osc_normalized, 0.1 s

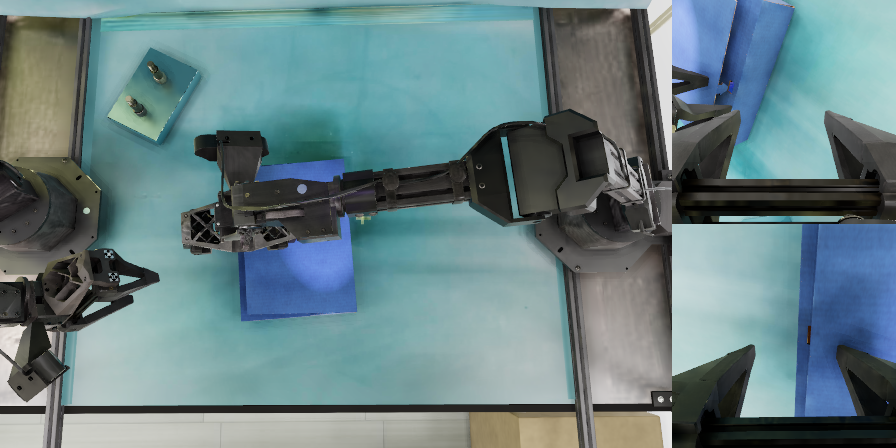R -52 117 109, -1 26 -97, 9 -96 -26, 61. L -132 246 159, 5 -61 -79, -40 71 -58, 64. Camera -160 -29 823, 18 0 -98, 0 -100 0

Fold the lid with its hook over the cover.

[-0.003, 0.002, -0.010, 0.000, 0.000, 0.000, -0.90, 0.000, 0.000, 0.000, 0.000, 0.000, 0.000, -1.00]
